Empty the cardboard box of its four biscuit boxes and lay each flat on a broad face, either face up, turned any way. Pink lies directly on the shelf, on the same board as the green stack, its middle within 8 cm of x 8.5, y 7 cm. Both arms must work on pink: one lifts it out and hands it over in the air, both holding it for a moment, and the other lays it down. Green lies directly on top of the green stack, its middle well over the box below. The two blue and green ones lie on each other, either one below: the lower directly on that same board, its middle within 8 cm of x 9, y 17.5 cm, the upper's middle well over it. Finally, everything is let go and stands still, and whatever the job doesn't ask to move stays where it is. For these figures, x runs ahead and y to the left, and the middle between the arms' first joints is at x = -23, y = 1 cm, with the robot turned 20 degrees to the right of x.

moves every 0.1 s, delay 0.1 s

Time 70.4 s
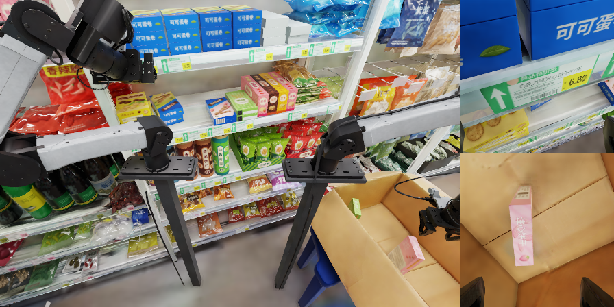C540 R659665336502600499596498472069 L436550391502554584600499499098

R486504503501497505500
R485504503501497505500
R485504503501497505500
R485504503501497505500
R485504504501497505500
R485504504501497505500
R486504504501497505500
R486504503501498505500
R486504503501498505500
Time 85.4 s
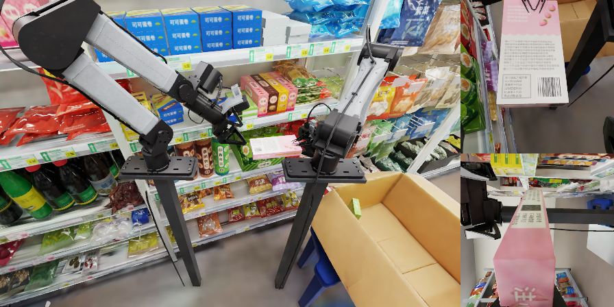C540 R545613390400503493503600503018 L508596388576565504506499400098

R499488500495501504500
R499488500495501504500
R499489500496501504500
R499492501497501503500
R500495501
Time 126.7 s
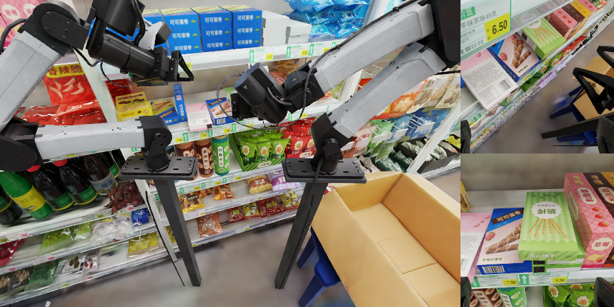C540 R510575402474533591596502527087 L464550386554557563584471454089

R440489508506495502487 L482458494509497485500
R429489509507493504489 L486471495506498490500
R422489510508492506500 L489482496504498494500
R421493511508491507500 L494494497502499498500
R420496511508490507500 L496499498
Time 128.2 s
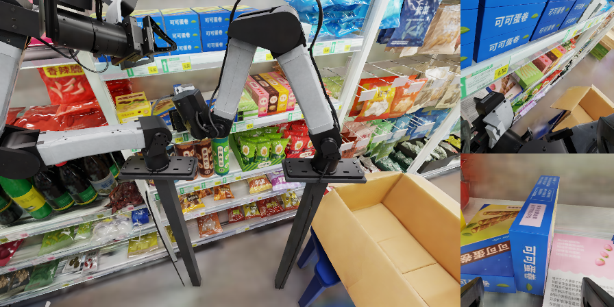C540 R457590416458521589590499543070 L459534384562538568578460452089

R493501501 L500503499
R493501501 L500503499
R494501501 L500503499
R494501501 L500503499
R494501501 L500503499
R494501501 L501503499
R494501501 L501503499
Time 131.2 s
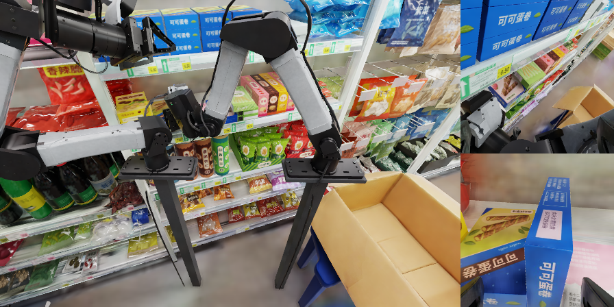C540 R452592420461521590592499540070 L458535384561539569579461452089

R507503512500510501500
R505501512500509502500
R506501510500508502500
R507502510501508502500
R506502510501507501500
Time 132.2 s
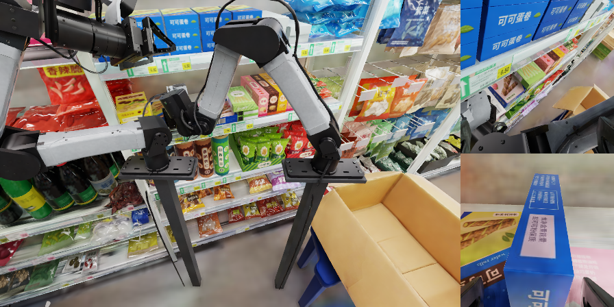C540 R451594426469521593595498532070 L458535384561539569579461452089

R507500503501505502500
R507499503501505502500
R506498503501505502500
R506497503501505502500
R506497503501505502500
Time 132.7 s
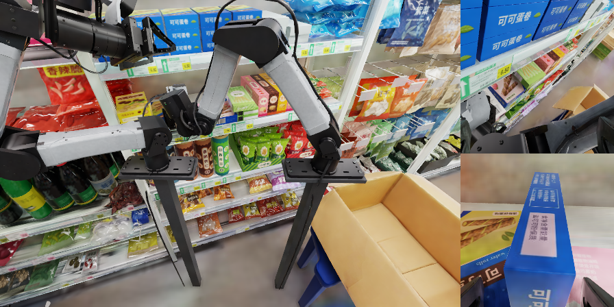C540 R451594426469521593595498532070 L458535384561539569579461452089

R506498502501505502500
R506498502501504502500
R506498502501504502500
R506498502501504502500
R506498502501504502500
R506498502501504502500
R506498502500504502500
R504499502500503502500
R503499501
R502499501
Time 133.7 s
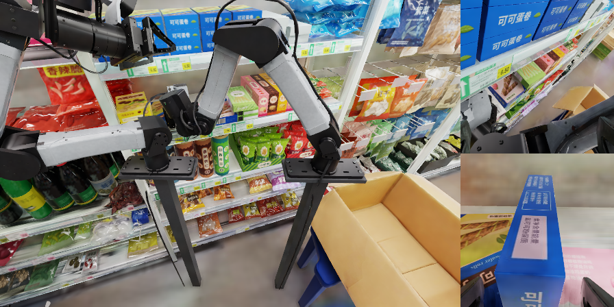C540 R452594426471521594596499529070 L458535384561539569579461452089

hold
hold
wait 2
R501499500500501501493
R501500500500501500493
R501500500500500500486
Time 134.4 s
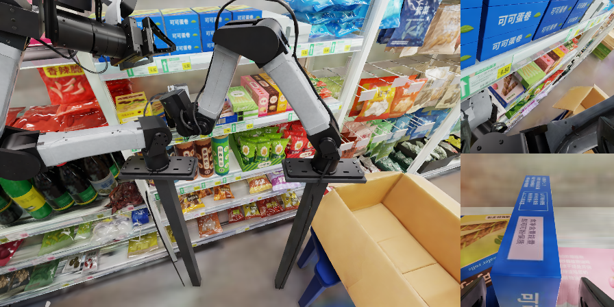C540 R453594427472520594596500528065 L458535384561539569579461452089

R500500500500500500486
R500500500500500500486
R500500500500500500486
R500500500500500500486
R500500500500500500486
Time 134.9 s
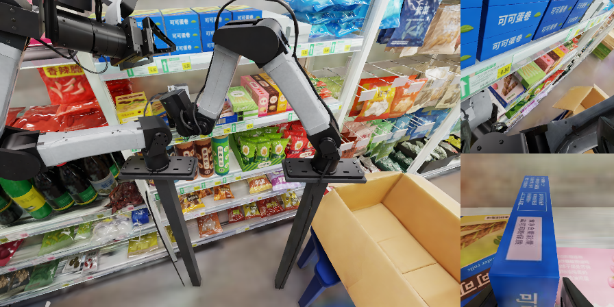C540 R453594427472520594596500528039 L458535384561539569579461452089

R500500500500500500486
R500500500500500500486
R500500500500500500486
R500500500500500500486
R500500500500500500493
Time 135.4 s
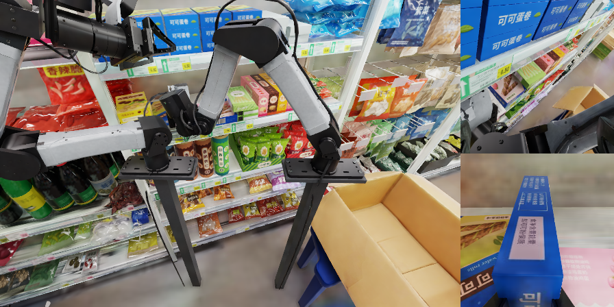C540 R453594427473520594596500528024 L458535384561539569579461452089

R500500500500500500493
R500500500500500500493
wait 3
R500497499501499500490
R500494498502499500490
R500488497504498501490
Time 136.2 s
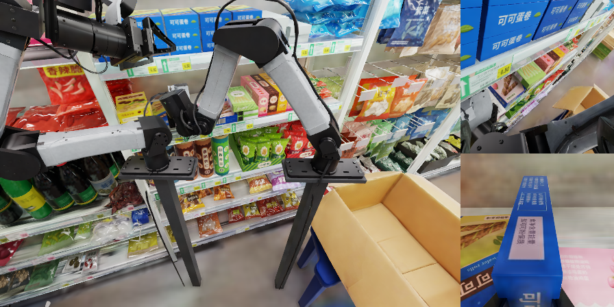C540 R453594427473520594596500528024 L458535384561539569579461452089

R500483496506498502490
R501478494508496503490
R501475491509495503490
R501473489509493504490
R499470489508492505490
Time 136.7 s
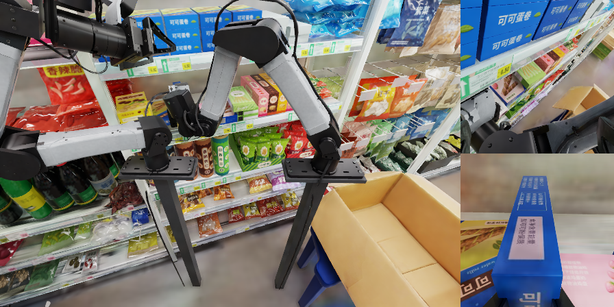C540 R454592426471516594595498530024 L458535384561539569579461452089

R498471490507492505490
R496470491506493506490
R496471492505494506490
R495472492504495506490
R495473493504495506490
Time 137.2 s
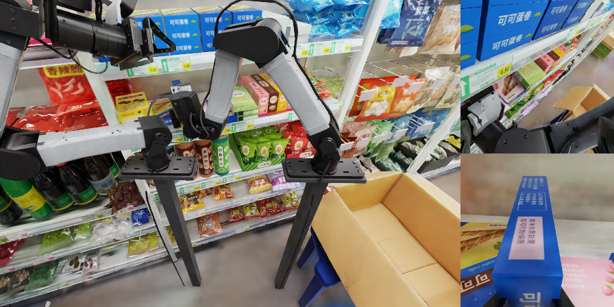C540 R455591425468513594594496533024 L458535384561539569579461452089

R495473493504496506490
R495473493504496506490
R495474493503496506490
R495475493503496506490
R495475493503496506490
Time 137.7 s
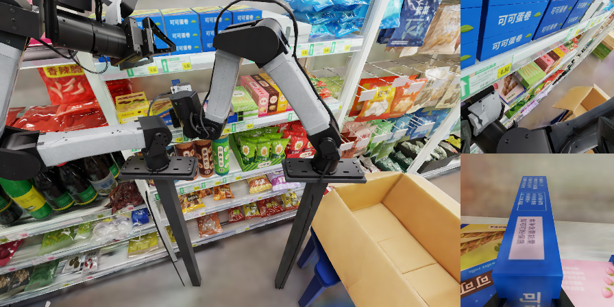C540 R455590425468512594594496533024 L458535384561539569579461452089

R496475493503496506490
R495475493503496506490
R495475493503496506490
R495475493503496506490
R496475493503496506490
R495475493503496506490
R496477494503496505490
R496482495502496504490
R497485495502496503490
R496485495502496503490
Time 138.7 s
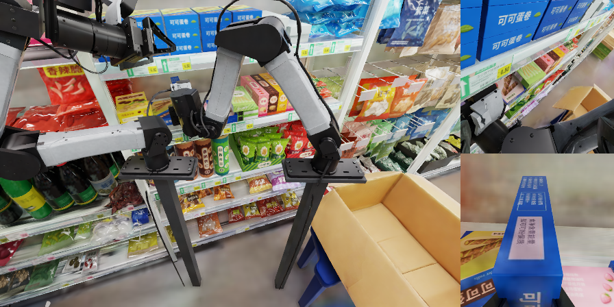C540 R455588425467510594594497534025 L458535384561539569579461452089

R496485495502496504490
R496485495502496504490
R496485495502497504490
R496485495502497504490
R496486495501497504490
R496486495501496504490
R496486495501496504490
R496484494502496504490
R496483493502496505490
R495479490502494507490
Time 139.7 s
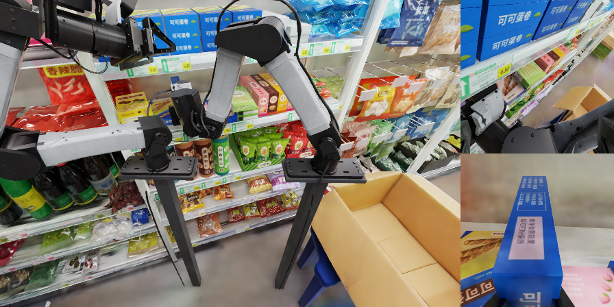C540 R455588425467510594594497534025 L458535384561539569579461452089

R495476488503493509490
R493473485501490513490
R492473484499489517490
R491475484495487524490
R490476484491487531490
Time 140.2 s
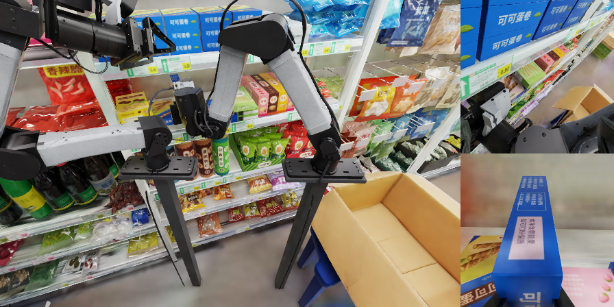C540 R455585423462508592593503537025 L458535384561539569579461452089

R489479485487487537490
R488481486484487542490
R487481486481488544490
R488482487480488545490
R488482488479489546490
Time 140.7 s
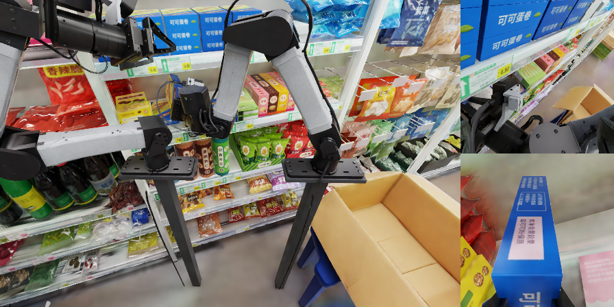C540 R453584420452507587580543541025 L458535384561539569579461452089

R488484489478490545490
R488485489477491545490
R489488489476491544490
R489491490475493543490
R489494490475494542490
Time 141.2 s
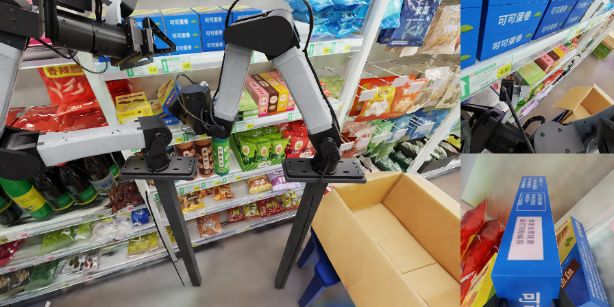C540 R450583417445505583547584526024 L458535384561539569579461452089

R489497491476495539490
R487499491477496536490
R487500491482496528490
R487501491486496522490
R488501492492496514490
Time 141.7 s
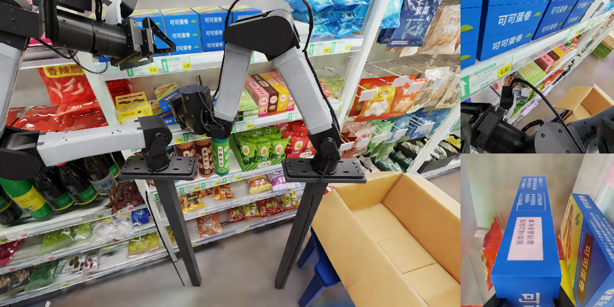C540 R449583416444504583510599502025 L458535384561539569579461452089

R489501493495496509490
R490500494498496505490
R490499494499496504490
R490499494500496503490
R490499494500496503490
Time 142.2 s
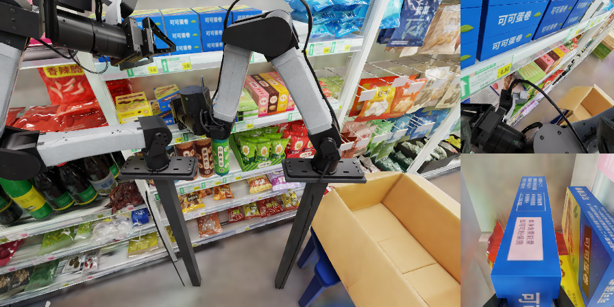C540 R448583416444505582503600496025 L458535384561539569579461452089

R490499494500496503490
R490499494500496503490
R490499494500496503490
R490499494500496503490
R490498494500496503490
R492498494500496502490
R494497496500497502490
R496497497500498502490
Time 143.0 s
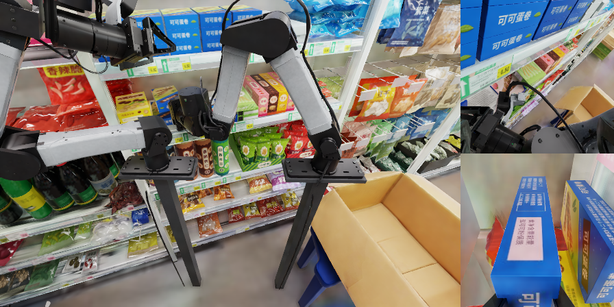C540 R447584415442505582502600496025 L458535384561539569579461452089

R496497498
R496497498
R496497498
R496497497
R496497497
R497497498
R497498498
R497498499
R498498499
R498498498
R498498499
R497501499
R496503500499499500490
R494508500498500500490
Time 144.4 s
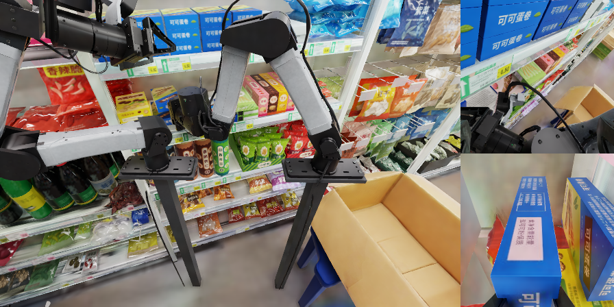C540 R446584415442504581501600495025 L458535384561539569579461452089

R493511501497500499490
R494512500497500498490
R496515500497501497490
R497516500497501496490
R497518501497501495490
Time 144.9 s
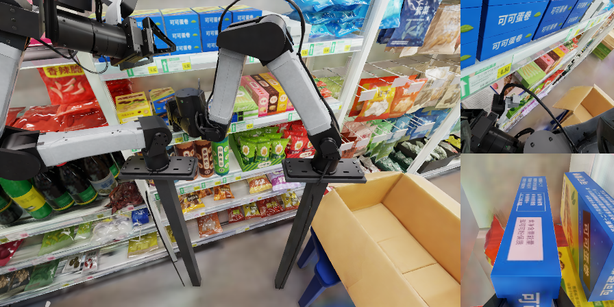C540 R444585415442505581499600493025 L458535384561539569579461452089

R499515501497501495490
R500515501498501496490
R500515501499501496490
R501514501499501496490
R501511501499501497490
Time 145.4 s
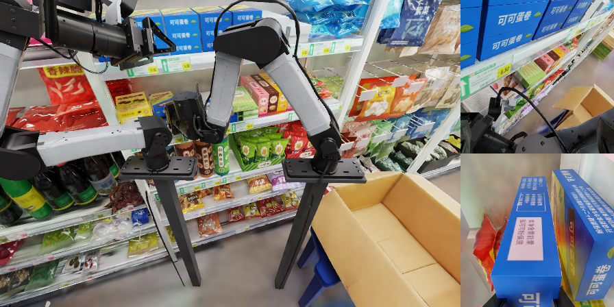C540 R443589415442507581501600491025 L458535384561539569579461452089

R501506501
R501506501
R501506501
R501505501
R501504501
R501504501
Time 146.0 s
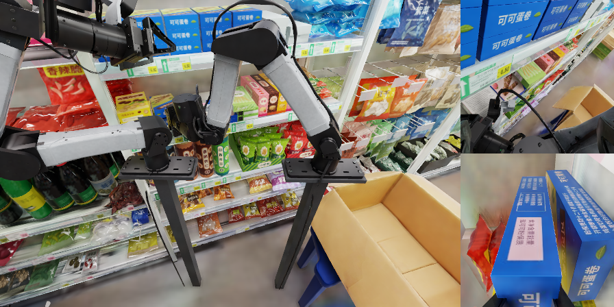C540 R443590415442508581501600491025 L458535384561539569579461452089

R501504501
R501504501
R501504501
R501504501
R501504501
R501504501
R501504501
R501503501
R502503501
R502502501
R502502501
R502502501
R502502501
R502502501
R502502501
R502501501
hold
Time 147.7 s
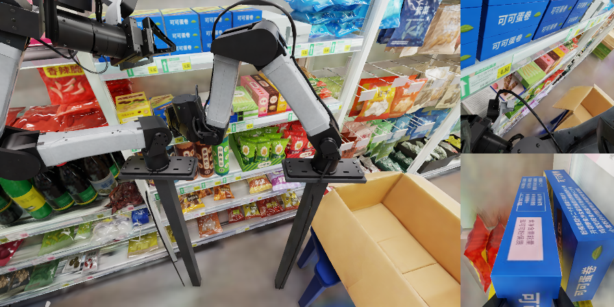C540 R443591415442509581502600491025 L458535384561539569579461452089

hold
hold
hold
R501500501500500500516
R501500501500500500516
R501500500500500500511
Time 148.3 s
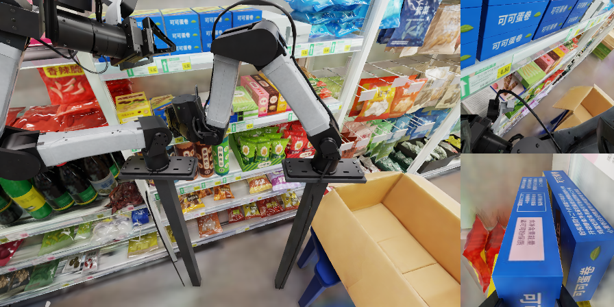C540 R443591415442509581503600491034 L458535384561539569579461452089

hold
hold
hold
R501500501500500500512
R501500501500500500512
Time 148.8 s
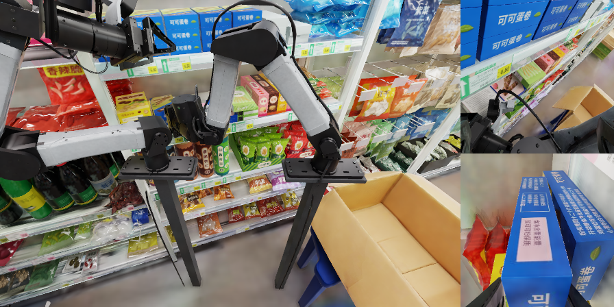C540 R443591415442509581503600491042 L458535384561539569579461452089

R501500500500500500507
hold
hold
hold
R501500501500500500513
R501500500500500500513
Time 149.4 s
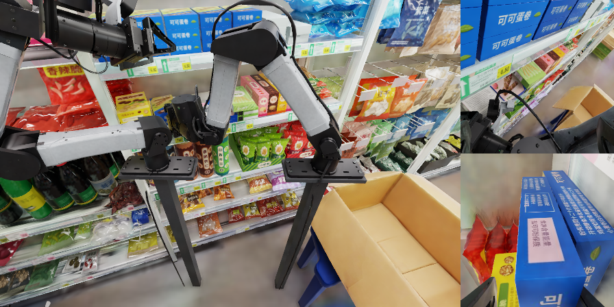C540 R443591415442509581503600491054 L458535384561539569579461452089

R501500500500500500507
hold
hold
hold
R501500500500500500515
R501500500500500500515
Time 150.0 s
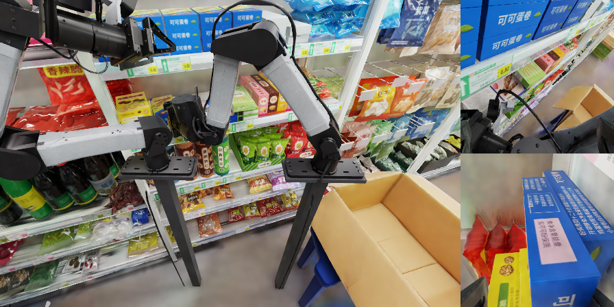C540 R443591415442509581503600491067 L458535384561539569579461452089

R501500500500500500508
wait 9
R500497497
R501495494500498501500
R503494490501497502500
R503490486501496503500
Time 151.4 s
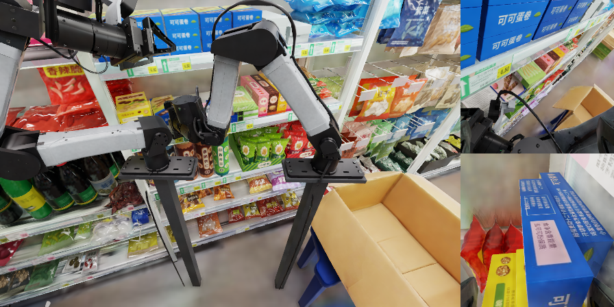C540 R444593415443511581504599490078 L458535384561539569579461452089

R500485483501495505500
R499482482501494505500
R499481483501494505500
R499481483501494505500
R497479484501494505500
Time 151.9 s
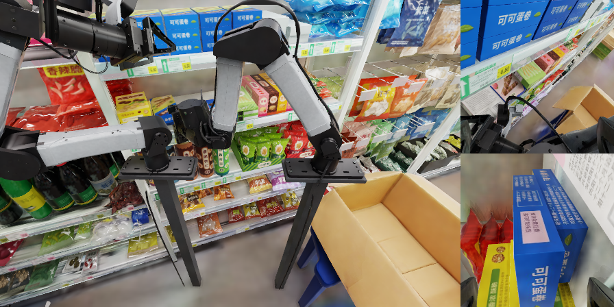C540 R447594410440512579506599490078 L458535384561539569579461452089

R496478485501494505500
R494474488501495505500
R493471490501495505500
R493472492501495504500
R493476493501496502500
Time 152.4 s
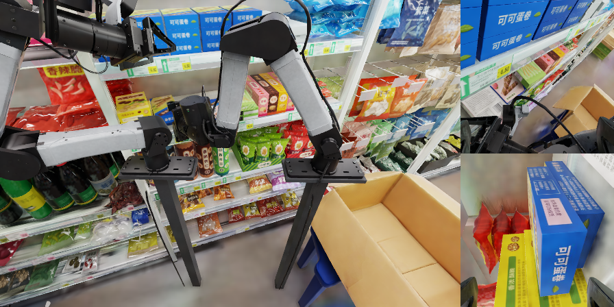C540 R448588407438509578502600491078 L458535384561539569579461452089

R494484494500496500500
R494490494500496498500
R494494494500496498500
R494495494500496498500
R494495494500496498500
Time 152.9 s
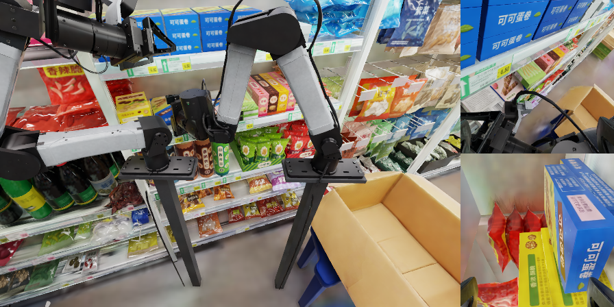C540 R448584407438507578500600491078 L458535384561539569579461452089

R494495494500496498500
R494494494500496499500
R494494494500496499500
R494494494500496499500
R494494494500496499500
R494494494500496499500
R494494494500496499500
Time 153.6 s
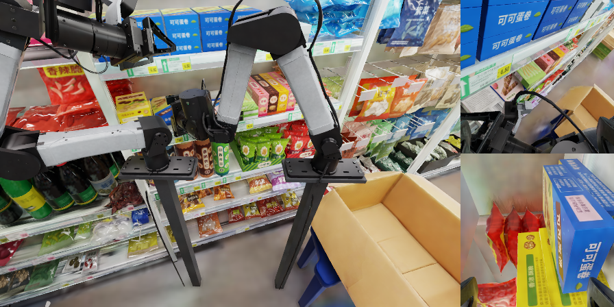C540 R448584407437507578501600491078 L458535384561539569579461452089

R495495495500497499500
R496497496
R497500498
R497500499
R498499499
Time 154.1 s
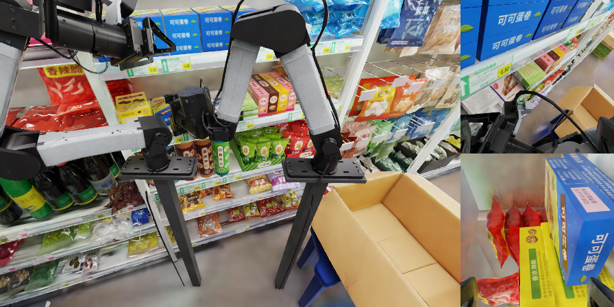C540 R447583406436508576502600491078 L458535384561539569579461452089

R497499499
R497498499
R497498500
R498498500
R498498500
R498498500
R498498500
R498498500
R498498500
R498498500
R496498502
R495499503
R493499505
R491500507500501501500
R491501508
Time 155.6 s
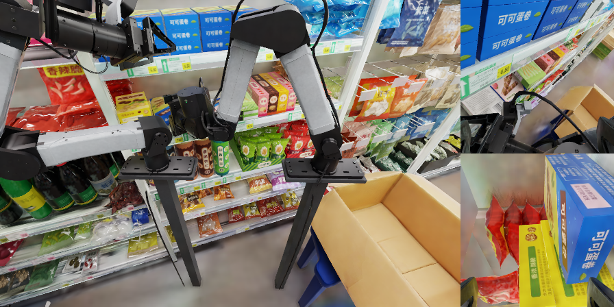C540 R446582405435508576502600491078 L458535384561539569579461452089

R491505509500502500500
R493509510
R495512510500502498500
R496515512499502496500
R496517514499502496500
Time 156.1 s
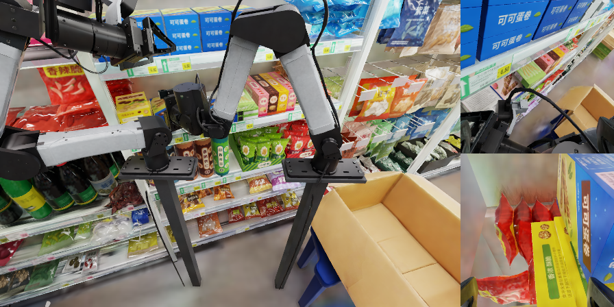C540 R443579406435505576498600491078 L458535384561539569579461452089

R495515515499502496500
R495515515499501497500
R495516514499501497500
R495517514500501497500
R495517513500501497500
